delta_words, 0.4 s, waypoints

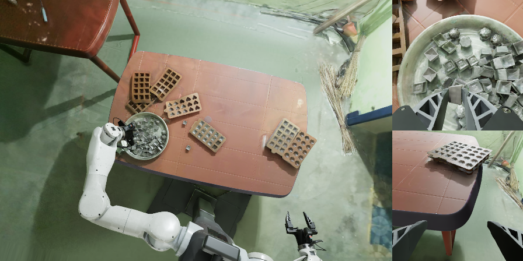R 530 1214 -271, 2 59 80, 100 -1 -2, 82. L -342 1223 177, 30 94 18, 52 -1 -85, 16. Camera 1318, 0 99 15, 100 0 0

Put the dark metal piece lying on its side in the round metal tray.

L left 51 down 45 near 2 ccw 11 tipleft 1 close 16
